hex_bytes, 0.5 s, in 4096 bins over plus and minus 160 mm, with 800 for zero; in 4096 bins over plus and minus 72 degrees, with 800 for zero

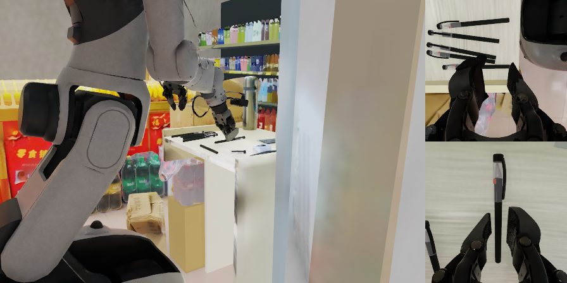R 67 248 1227, 34 91 25, 60 -1 -80, 19. L -133 144 1300, 28 85 -45, -85 0 -53, 23. Camera 265, 0 21 98, 100 0 0

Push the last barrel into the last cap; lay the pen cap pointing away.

737BA153E8428D47A2D50A9182CB167DA7BC833CC6
